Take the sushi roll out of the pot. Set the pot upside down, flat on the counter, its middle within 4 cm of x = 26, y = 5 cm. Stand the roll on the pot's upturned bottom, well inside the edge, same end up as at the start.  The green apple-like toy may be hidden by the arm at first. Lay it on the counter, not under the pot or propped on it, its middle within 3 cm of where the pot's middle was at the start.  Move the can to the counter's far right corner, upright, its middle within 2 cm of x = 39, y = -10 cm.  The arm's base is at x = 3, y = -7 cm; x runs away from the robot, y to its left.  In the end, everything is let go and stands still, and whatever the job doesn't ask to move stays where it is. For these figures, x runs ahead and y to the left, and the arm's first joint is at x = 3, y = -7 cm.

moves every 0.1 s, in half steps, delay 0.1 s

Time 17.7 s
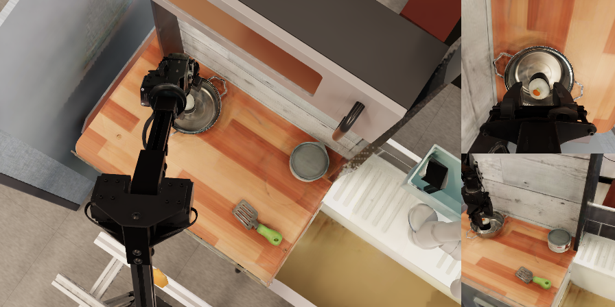C581 R482759312500600501452501412041

R504516500
R509506495
R508500499500500500477
R504500500500500500477
R500500500500500500487
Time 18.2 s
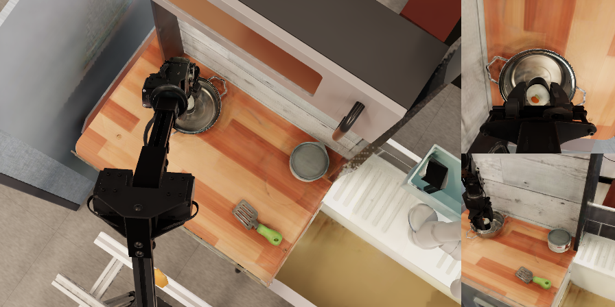C581 R482762311500600500452500412030

R500500500500500500488
R500500500500500500489
R500500500498500500489
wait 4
R500474496498502500490
R499448492
R539440477500534498490
R580440464502566498490
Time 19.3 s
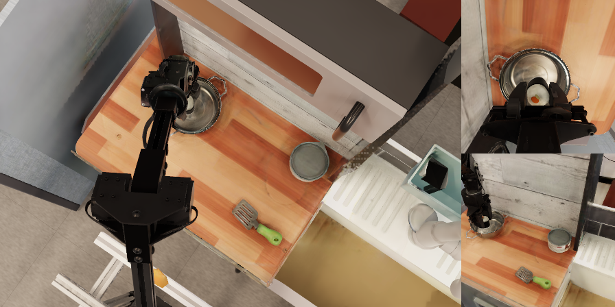C581 R482757310500600498449499414029

R591466452502584500490
R585486453504590500490
R569498451502588500490
R561498454504586500490
R547512460502574500490
